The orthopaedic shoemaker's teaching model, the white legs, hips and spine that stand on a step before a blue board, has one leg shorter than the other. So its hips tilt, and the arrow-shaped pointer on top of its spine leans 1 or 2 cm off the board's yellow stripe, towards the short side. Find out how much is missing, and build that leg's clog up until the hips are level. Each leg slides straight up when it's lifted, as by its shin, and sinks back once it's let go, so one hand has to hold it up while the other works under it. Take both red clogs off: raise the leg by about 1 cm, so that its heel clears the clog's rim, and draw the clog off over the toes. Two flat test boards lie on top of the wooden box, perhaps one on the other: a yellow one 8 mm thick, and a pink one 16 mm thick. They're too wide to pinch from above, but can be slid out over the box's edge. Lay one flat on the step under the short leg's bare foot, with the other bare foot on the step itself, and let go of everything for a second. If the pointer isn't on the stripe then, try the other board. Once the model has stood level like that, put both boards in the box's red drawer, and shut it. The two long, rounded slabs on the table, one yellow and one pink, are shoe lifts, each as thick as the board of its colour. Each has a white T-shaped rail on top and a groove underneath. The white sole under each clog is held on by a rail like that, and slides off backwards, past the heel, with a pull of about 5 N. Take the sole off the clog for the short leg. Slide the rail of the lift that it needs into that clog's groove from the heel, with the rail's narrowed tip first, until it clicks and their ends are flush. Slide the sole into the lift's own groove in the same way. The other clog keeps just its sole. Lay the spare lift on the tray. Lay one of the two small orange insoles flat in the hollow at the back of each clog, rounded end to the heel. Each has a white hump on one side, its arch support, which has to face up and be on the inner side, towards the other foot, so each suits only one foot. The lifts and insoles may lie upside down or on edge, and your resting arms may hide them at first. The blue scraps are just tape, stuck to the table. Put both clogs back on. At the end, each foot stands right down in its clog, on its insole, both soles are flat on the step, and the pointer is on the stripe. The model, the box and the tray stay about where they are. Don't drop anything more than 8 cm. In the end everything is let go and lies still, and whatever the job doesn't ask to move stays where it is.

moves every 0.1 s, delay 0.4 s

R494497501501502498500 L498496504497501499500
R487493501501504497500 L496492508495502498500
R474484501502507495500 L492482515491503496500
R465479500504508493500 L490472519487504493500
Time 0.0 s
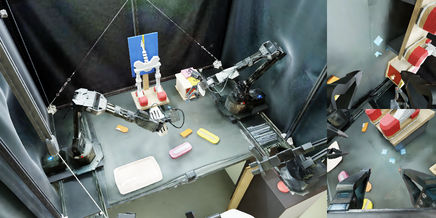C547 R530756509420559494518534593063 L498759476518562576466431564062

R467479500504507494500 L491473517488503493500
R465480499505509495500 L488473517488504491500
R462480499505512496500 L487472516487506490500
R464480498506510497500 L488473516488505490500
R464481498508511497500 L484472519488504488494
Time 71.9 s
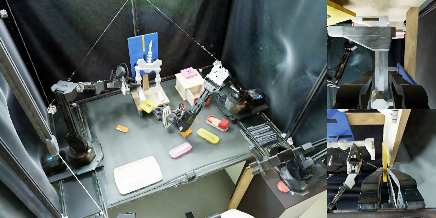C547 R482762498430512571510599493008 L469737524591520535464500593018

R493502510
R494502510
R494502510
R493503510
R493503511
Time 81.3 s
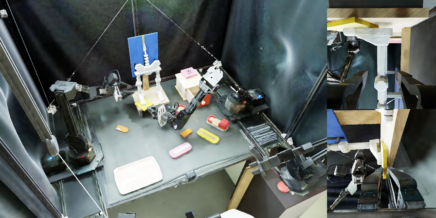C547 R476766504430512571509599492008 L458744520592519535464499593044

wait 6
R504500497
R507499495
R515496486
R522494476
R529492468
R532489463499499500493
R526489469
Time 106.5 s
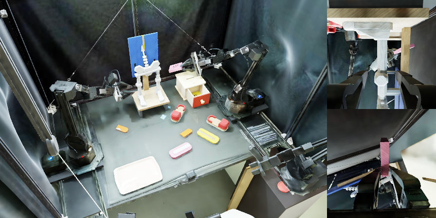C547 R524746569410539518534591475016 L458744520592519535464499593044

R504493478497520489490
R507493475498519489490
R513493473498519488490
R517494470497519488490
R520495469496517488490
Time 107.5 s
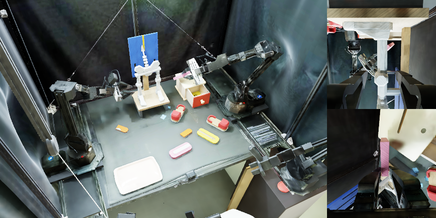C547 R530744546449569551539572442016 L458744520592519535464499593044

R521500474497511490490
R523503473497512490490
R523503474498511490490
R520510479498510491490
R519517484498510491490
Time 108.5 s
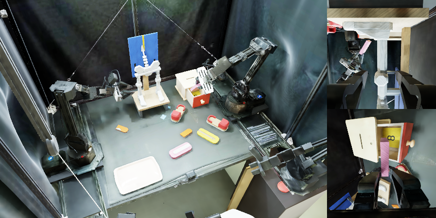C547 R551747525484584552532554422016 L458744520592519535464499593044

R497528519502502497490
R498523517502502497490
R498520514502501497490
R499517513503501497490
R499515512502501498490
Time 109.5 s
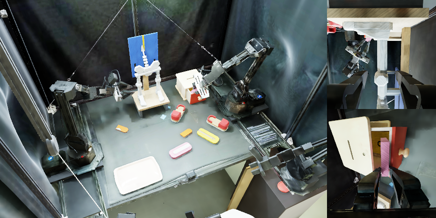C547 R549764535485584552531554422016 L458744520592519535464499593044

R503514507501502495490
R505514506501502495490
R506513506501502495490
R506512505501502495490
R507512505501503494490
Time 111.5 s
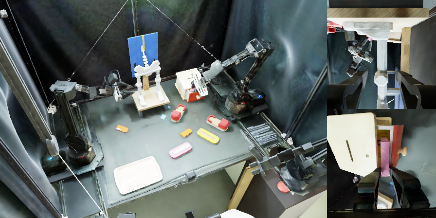C547 R546765538483587546533549419016 L458744520592519535464499593044

R500499508497503493490
R500498509497503494490
R499498508498503494490
R498499507499503495490
R498500506499502495490
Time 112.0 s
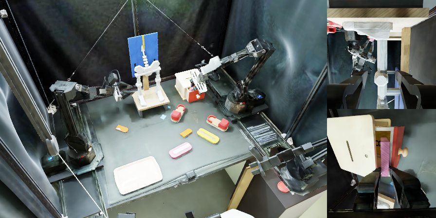C547 R546764539488591539534541415016 L458744520592519535464499593044

R499500505500501496490
R499500505
R499501504
R498501504
R498502503
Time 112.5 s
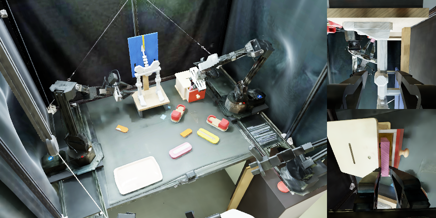C547 R547763541493593536534536413016 L458744520592519535464499593044

R498501504
R499501503
R500501502
hold
hold
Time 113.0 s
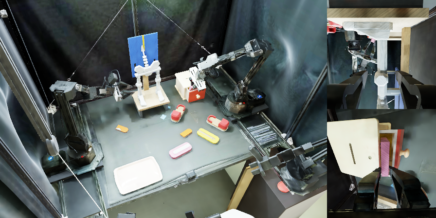C547 R547763541495593536534535413016 L458744520592519535464499593044

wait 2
R501498497
R503498493499500500490
R506496485498500500490
R509495476
R511496470498499500490
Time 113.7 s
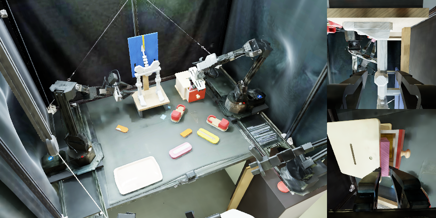C547 R547763542496593536534535413016 L458744520592519535464499593044

R513499468
R515502469498499499490
R516503470
R513502477
R511502483
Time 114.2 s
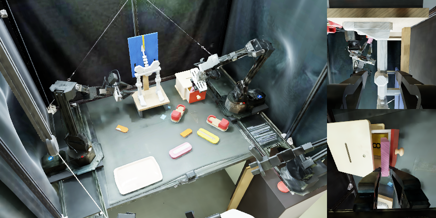C547 R549761535496594535533534412016 L458744520592519535464499593044

R506505495501500500490
R503506503504500501490
R498510514509500503490
R496513520512499504490
R497512516510499502490
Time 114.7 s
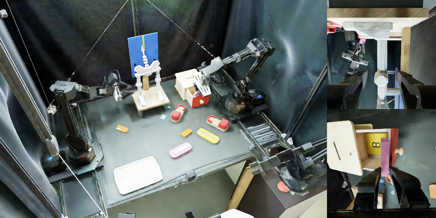C547 R552761526496594534534533412016 L458744520592519535464499593044

R497510514508498501490
R498510512507498501490
R499510511505499501490
R500509511504500500490
R501508509503500500490
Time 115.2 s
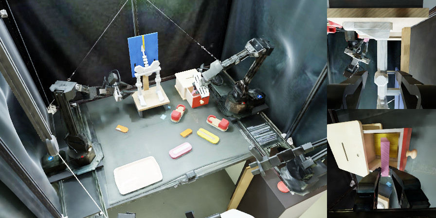C547 R550764532491589546531546417016 L458744520592519535464499593044

R503509507
R502510505502500500490
R503511506
R504508505
R505507503
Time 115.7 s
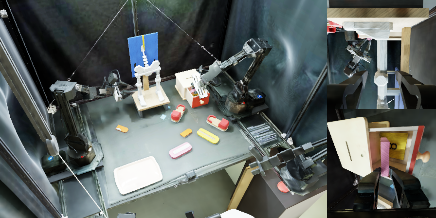C547 R548766537488585551531552420016 L458744520592519535464499593044

R505507502
R505506501
R504505500
R505505501
R505504501
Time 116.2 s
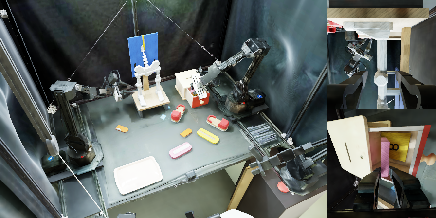C547 R547768538488584552530553421016 L458744520592519535464499593044

R505503501
R505504501
R505503500
R504502500
R503502500
R503502499
R502502499
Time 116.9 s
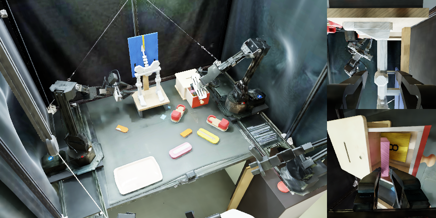C547 R547769538488584553531554422016 L458744520592519535464499593044

R502502499
R502501499
R503502500
R502501499500501499514
R502500500500501499510
R501499499500500500510
R499498500
R499495498
R498491495
R500481489
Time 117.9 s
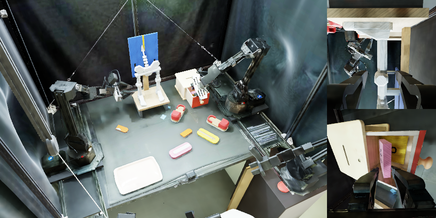C547 R549770538490584552530553421026 L458744520592519535464499593044

R499473482
R499467473500498502500
R500467468501497502500
R501483463501497504485
R502498460501496506485
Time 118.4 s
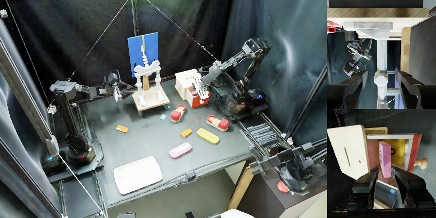C547 R551767537491584553530553421027 L458744520592519535464499593044

R501505464501496505492
R502516471503496505487
R503525476505496505487
R503529477506495505500
R502533488507495505500
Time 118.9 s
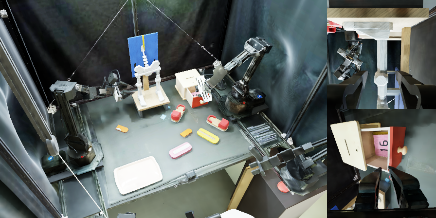C547 R552761523486583554529555422013 L458744520592519535464499593044

R501536501509496504500
R500527505507497503500
R495517516505497502500
R490510526503497501500
R486505535
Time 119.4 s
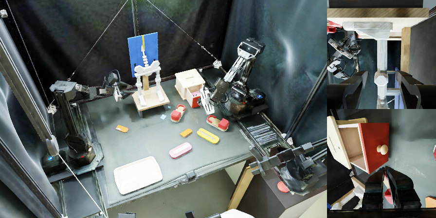C547 R554773515479577560526564427000 L458744520592519535464499593044

R484501539
R488499526
R488498524
R486498523
R488497525
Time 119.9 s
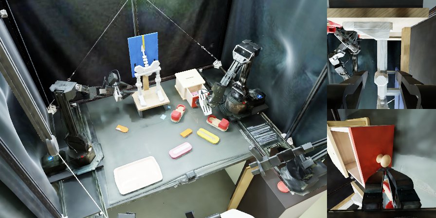C547 R551780525477573564526568432000 L458744520592519535464499593044

R489497522
R490497518
R491497516
R492497513
R493497510
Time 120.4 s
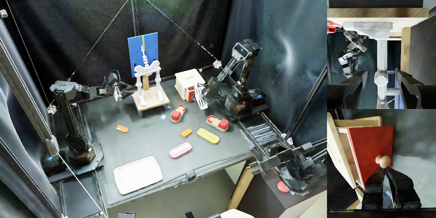C547 R547780537477573564526568431000 L458744520592519535464499593044

R494497508
R494497507
R494497507
R493497508
R493497507
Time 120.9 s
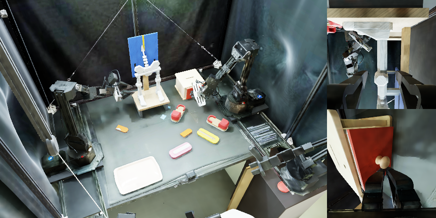C547 R545780543477574564526568431000 L458744520592519535464499593044

R494497504
R495497502
R495497500
R495497500
R495497500
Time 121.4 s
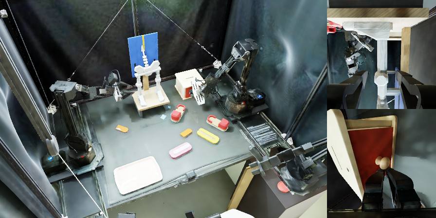C547 R544780545477574564526568431000 L458744520592519535464499593044

R495497500
R495497500
R497498500
R498498500
hold
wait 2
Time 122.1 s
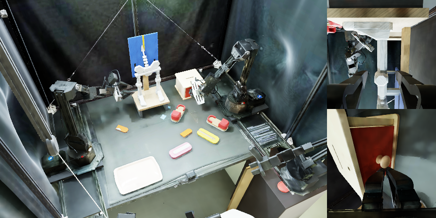C547 R543780546476573564527568432000 L458744520592519535464499593044

hold
R501494496
R502489493
R502480485500499502514
R500474478499498504505
R488475474497495509500
R479480474495493513500
R471484474493491515509
R467486473492489516509
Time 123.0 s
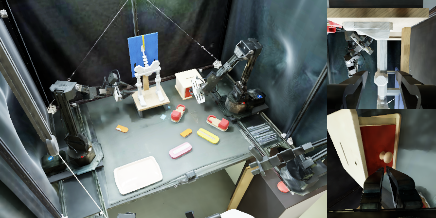C547 R543775543475573564526568432005 L458744520592519535464499593044

R477492481495492511505
R477494478494491510506
R473494473492490512506
R479496478494492509500
R479498474493490508506
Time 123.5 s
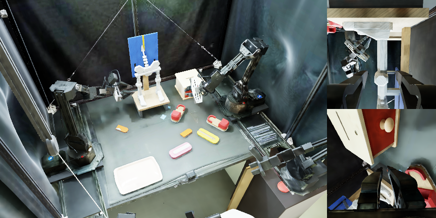C547 R533767534455571555520568429009 L458744520592519535464499593044

R477501469491489509505
R481501472493490507500
R482502469492489506506
R481503464490488506506
R485503469492489504500
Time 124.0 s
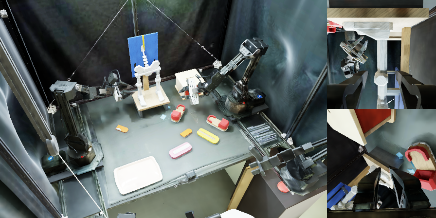C547 R522764525438567541518563425018 L458744520592519535464499593044

R487503466491488503507
R487503461488487503507
R490504467491490502500
R494505466490489500507
R496507460487487498507
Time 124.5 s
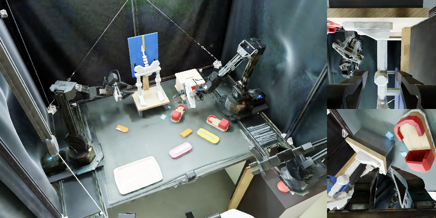C547 R514764513427565523524555420026 L458744520592519535464499593044

R499509456485486495509
R502509458485487492506
R506510462485489489509
R509511467486490486506
R512510470487491485506
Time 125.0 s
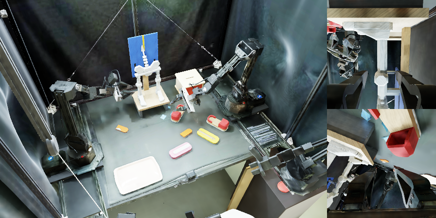C547 R511766497424565498536540416039 L458744520592519535464499593044

R514510473487493483500
R517510475490493481500
R519511477493492481500
R523512482498493481500
R524512485501494480500
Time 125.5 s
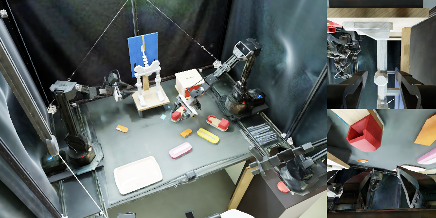C547 R515770481439574472554513417050 L458744520592519535464499593044

R526513489506494480500
R527513491509494481500
R526513494511495484500
R523512496511495486500
R518509497509496490500
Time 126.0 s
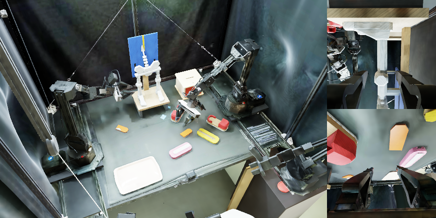C547 R524774473465586463561491422051 L458744520592519535464499593044

R512509497506498493500
R508510497504499495500
R507510497503500496500
R507509496502500496500
R507507496501500497500
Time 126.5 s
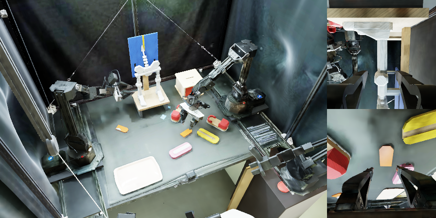C547 R534779473486596475564489424051 L458744520592519535464499593044

R505506496
R504508496
R504508496
R505507496
R506505497
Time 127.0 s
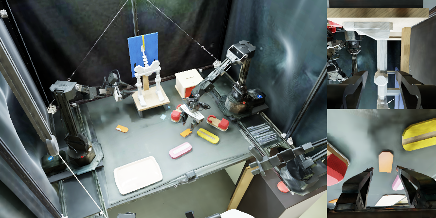C547 R535782474490597478565490425051 L458744520592519535464499593044

R506503497
R507503497
R507503497
R506503498
R504503499
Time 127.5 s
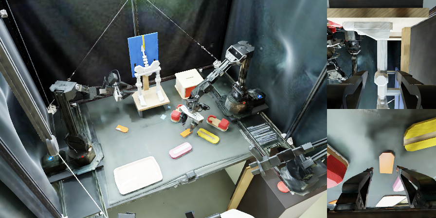C547 R535784473490597478565490424051 L458744520592519535464499593044

R502501500
hold
hold
hold
hold
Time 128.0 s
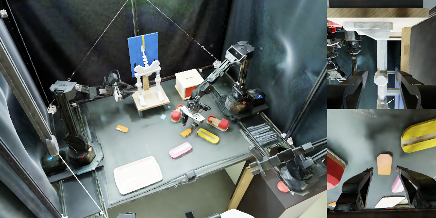C547 R536784473491597478565489425051 L458744520592519535464499593044

R500503499
R500505496
R500505495
R499505497
R499506499
R499505499
R499505500
R499505500
R499505500
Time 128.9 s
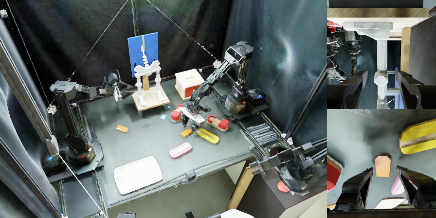C547 R537787472492597478564489424051 L458744520592519535464499593044

R500505500
R500505500
R499505500
R499505500
R499505500
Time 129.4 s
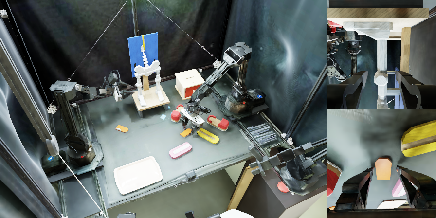C547 R537789472492597478563488424051 L458744520592519535464499593044

R500500500500500500500
R500500500
hold
hold
R500500501500500500471
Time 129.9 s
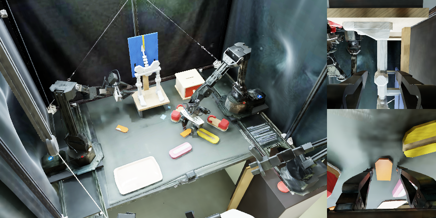C547 R536790471491597478564489424051 L458744520592519535464499593044

R500500501500500500471
R500500501500500500484
R499500500500500500488
R500500501500500500488
R500500501500500500488
hold
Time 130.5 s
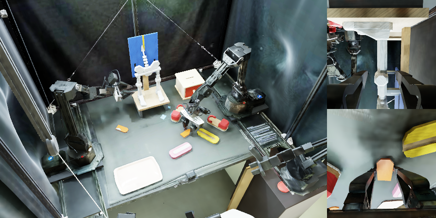C547 R536790471491597478564489424035 L458744520592519535464499593044

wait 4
R500496500 L500503498498500502500
R500490500 L501507495496499504500
R496482499499498504490 L502514488491498508500
R491475497498498507490 L504520479487498511500
R483476496496496513490 L507525474485498513500
R478481495495494517490 L506528471485497514500
R476486496495494520490 L506531470485497514500
R475489497495494521490 L505532469485496515500
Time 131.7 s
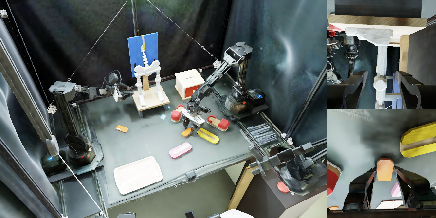C547 R537787472491597478565489424035 L457748519589527536461505592044

R474490497497495522490 L506533468485496515506
R474491497499496522490 L507533468485496514506
R482492497500498515490 L505522478491498509500
R485494496501498514490 L506521479491496509500
R485495494502496517490 L508526475488494510500
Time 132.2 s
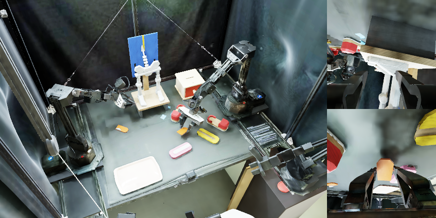C547 R529783469471591471574502433035 L459760507578553532452519586045

R489496494502496513490 L509520479492497508500
R489497495503496514490 L513519477492496508500
R487496494504496517490 L515523473489491508500
R489496495504497514490 L514521476492494507500
R490496494504499513490 L518514476494494504507
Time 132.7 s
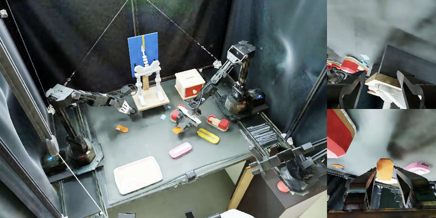C547 R520781469451582470574521436035 L462770498567569527442527577050

R489495494504499514490 L522510475494489502507
R490495494504499513490 L521508476495491502500
R492493494506499514490 L523503474497491499500
R491492493507499515490 L524498476499489496500
R493491492506500513490 L522497478499490496500
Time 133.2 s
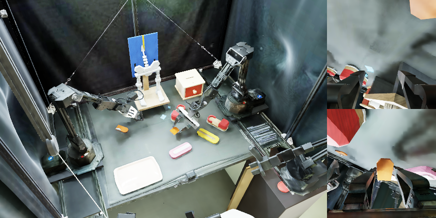C547 R516780468437572472571540442035 L469775490560576526430533563054

R493489491507501513490 L521492476499489493505
R493486490509502515490 L522487476500487490505
R493486490507501513490 L517489480501491492500
R493481487508502514490 L518487478503495490500
R492477486511504515490 L519483477503493487500
